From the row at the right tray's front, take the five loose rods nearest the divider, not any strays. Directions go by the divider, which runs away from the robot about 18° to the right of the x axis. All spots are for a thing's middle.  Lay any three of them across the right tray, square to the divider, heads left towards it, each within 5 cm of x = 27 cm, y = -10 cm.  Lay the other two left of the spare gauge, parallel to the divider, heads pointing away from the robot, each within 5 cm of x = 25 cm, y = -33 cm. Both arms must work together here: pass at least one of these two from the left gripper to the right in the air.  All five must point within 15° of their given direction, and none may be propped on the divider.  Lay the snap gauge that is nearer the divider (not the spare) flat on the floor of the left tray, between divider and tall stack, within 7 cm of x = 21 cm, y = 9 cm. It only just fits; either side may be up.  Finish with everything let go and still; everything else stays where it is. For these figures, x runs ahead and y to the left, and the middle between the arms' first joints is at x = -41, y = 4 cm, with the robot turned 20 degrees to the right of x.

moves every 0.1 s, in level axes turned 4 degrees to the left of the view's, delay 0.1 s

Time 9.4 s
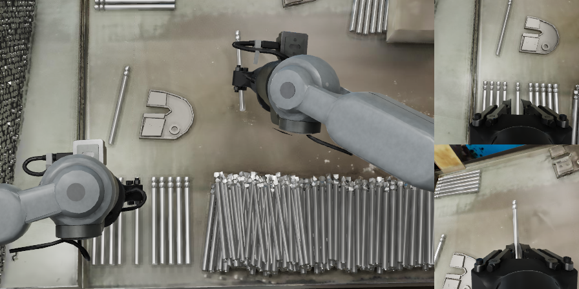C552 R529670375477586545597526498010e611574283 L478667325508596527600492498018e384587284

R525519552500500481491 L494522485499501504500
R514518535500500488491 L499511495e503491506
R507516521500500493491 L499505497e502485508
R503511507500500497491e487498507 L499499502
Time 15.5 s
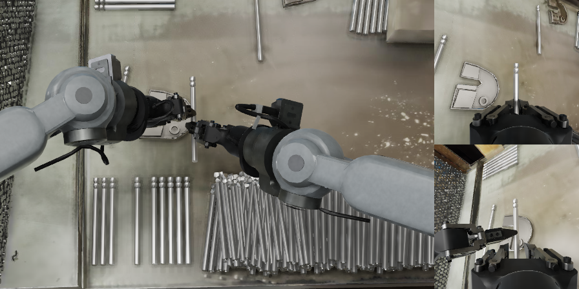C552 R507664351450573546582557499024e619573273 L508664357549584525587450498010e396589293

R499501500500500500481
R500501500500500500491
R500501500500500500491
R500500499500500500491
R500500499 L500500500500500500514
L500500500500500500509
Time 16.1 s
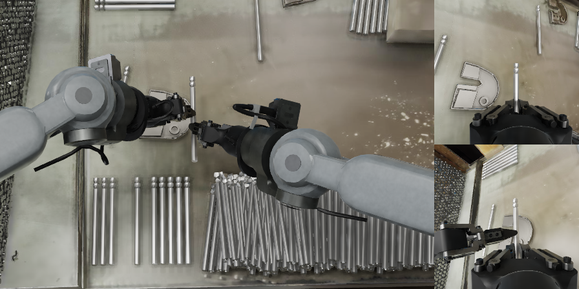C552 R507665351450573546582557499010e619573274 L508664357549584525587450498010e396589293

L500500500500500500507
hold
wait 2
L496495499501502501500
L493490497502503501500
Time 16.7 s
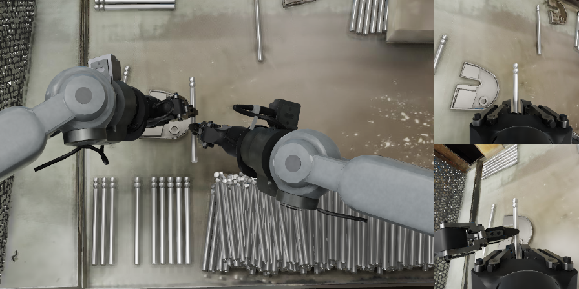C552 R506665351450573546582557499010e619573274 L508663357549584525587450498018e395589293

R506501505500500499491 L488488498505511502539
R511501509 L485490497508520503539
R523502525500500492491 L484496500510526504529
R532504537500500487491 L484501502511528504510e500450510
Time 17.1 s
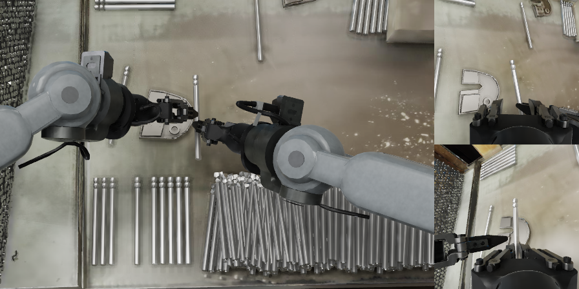C552 R510666353452575546584554499010e618573275 L504659355552583521585454474051e392584292

R535505553501501481491 L485506504511529505500e509434516
R535508560501500477491 L480508506513530507500
R529510564500499476491 L482512505512530506500
R527512566501500475491 L486513505511529505500e516479510
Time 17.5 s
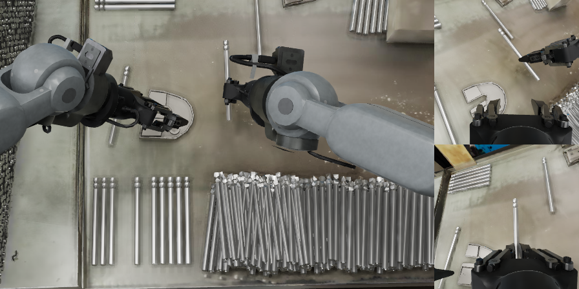C552 R525670373474585545595530498010e609569284 L500661355555583511566466433057e395567296

R521515559501500478491 L489513506512529505500e521477513
R515518551500499482491 L488514507513530506500
R508517534500500489491 L488517507512530505500
R503515520500500494491 L489517507512530505500
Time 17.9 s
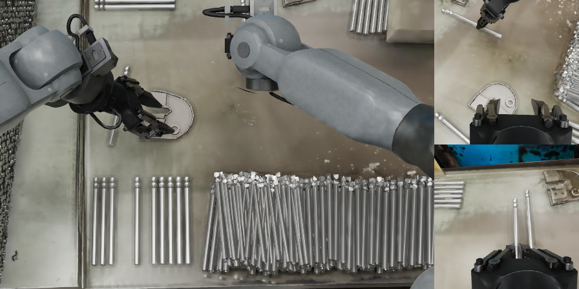C552 R534676394498589546600503498010e591568297 L497666355553585502530483406057e402561300

R500509507 L490518507511526504500
R500504503 L492518506510523504500
L494517504506515503500
L496515502503508502500
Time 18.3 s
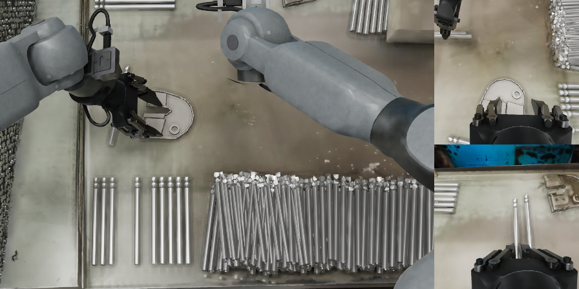C552 R534678398501589546600499498010e585570299 L494673357548588496495498400057e409560304

L496509502502503501500
L498504501
L500501502
hold
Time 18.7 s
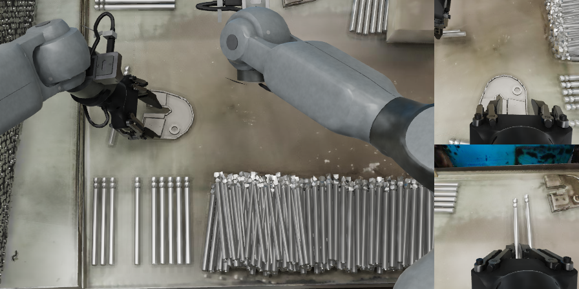C552 R534679398501589546600499499010e585570299 L493675357547588496490500400057e411561305

hold
R502504504 L500506502500499498500
R504507508 L500511502500498496500
R505508510 L499513501499497496500
R503507511 L498510502499497497500
R501505510 L499508502
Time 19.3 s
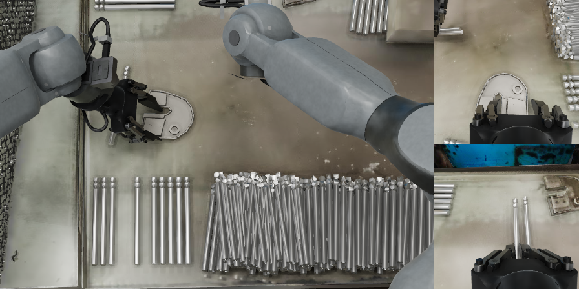C552 R535681401501589546600499499010e583572300 L493679357550586496492500400057e410564304

R500504508 L499508502
R500502504500500500514 L500505501501500500460
R500501502500500500507e495496502 L500502501501500500460
R500500500500500500505e497496501 L500500500500500500460
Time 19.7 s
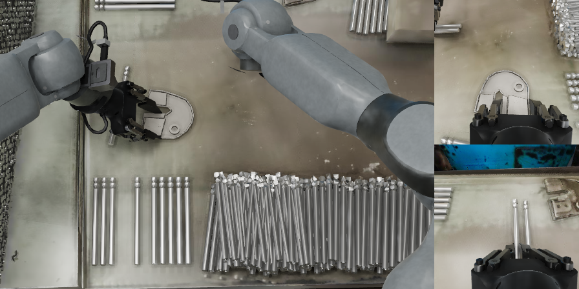C552 R535682404501589546600499499014e581573301 L493682358551586497493500400048e410566304

L500500500500500500460
L500500500500500500460
hold
R501492499 L500495500
R502485497 L500490500
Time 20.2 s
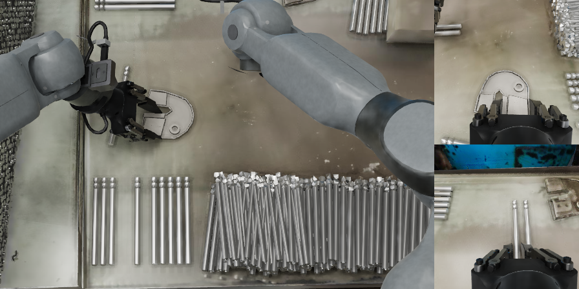C552 R535682404501589546600499499017e580572301 L493682358551586497493500400048e410566304

R508470485501500501500 L500476501
R514460473502500502500 L500465502500499500490
R523457458504501504540 L493460501501488500490e470483483
R528460449504501505540 L485461499502477500490e455487474
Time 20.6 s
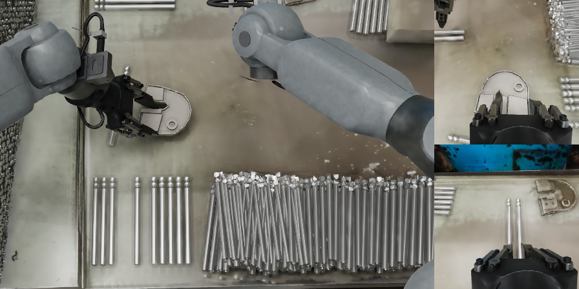C552 R539672395501588547600499499022e592564296 L492673358550586499497500400048e406561302

R533467441503500505540 L478475493501471499490
R536471440504501505524 L480486490501470499490
R538481442503501504512 L477495489501469500490
R536487447502501503505 L477498490501468500490
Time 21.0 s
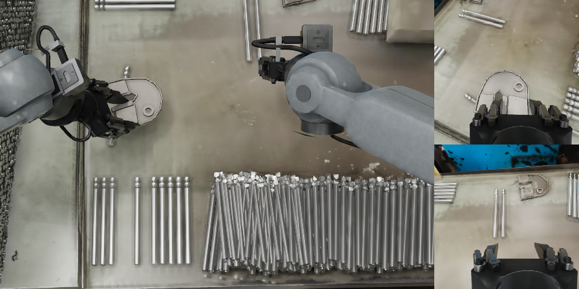C552 R550659374495585552600506499067e615557278 L481665358545587522540502409048e389560291

R528492464 L477499490501468500490e478506479
R519496477 L476500490501468500490e485502484
R510499490 L473501491501468500490
R504500495 L471502492501468500490
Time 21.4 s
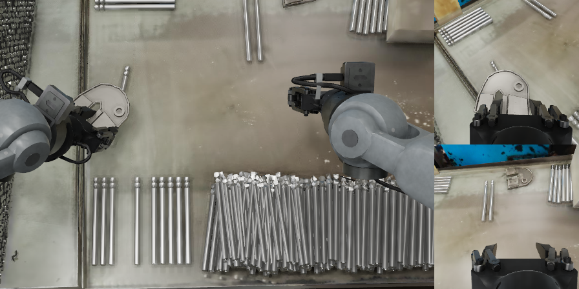C552 R560656361494584553600508499070e626557263 L469665356528586542579504439048e380563283

R501500498 L470504492501468500490
L469504493501468501490
L469506494501473501490
L472506496501478500490
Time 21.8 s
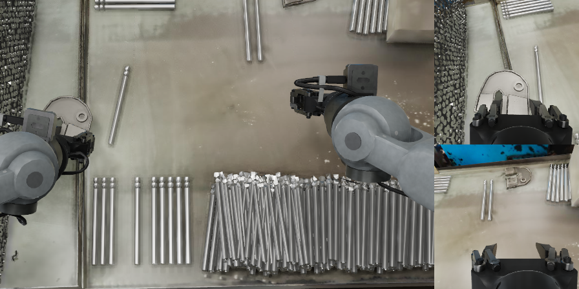C552 R560656360494584554600508499070e627557262 L455668353505586551598505481048e377567280

L478505498501487500490
L486503500501494500490
L494501501
L497500500
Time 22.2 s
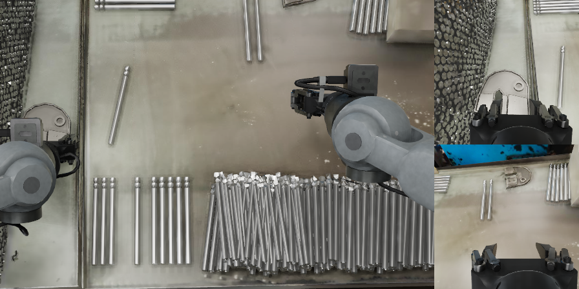C552 R560656360494584553600508499070e627557262 L448670352496586552600505498048e376569278

hold
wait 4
L500504501
L500509500
L499520499
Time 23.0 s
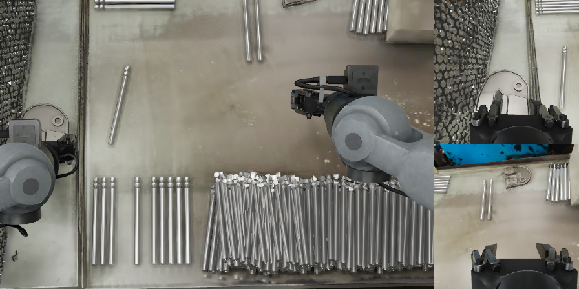C552 R560656360494584553600508499070e627557262 L447670352496585552600505498048e376570278

L498526499
L497522499
L498514499
L499509501
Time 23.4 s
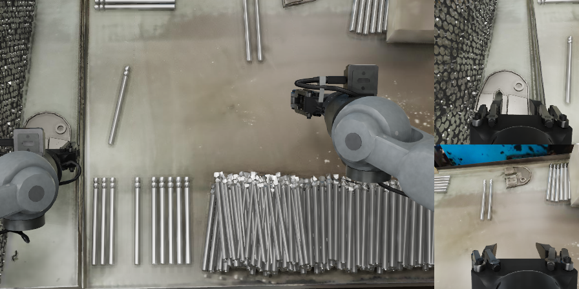C552 R560656360494584553600508499070e627557262 L447678352496585552600506498048e377573279

L500508500
L500505501499500500514
L500502501499500500506
Le499505498
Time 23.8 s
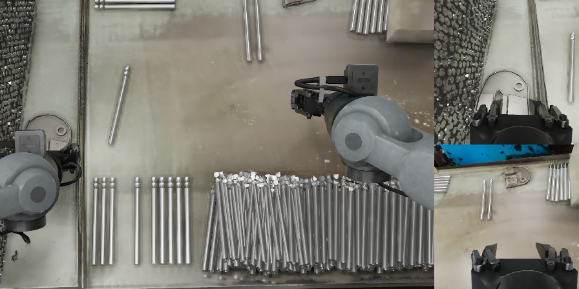C552 R560656360494584553600508499070e627557262 L446681352496586552600506498051e378574280

Le498505498
L500502499
L500502498
L500496497
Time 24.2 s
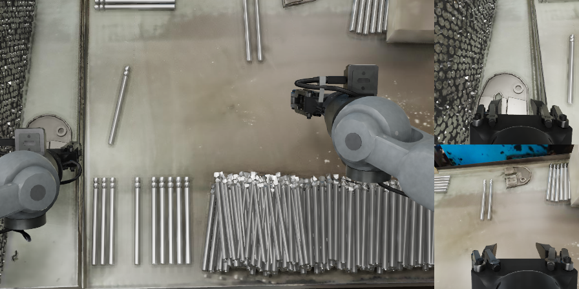C552 R560656360494584553600508499070e627557262 L447680353496586552600505498053e377574279

L501489496
L508474488497501499500
L515463479494501499500
L528464464488501498463
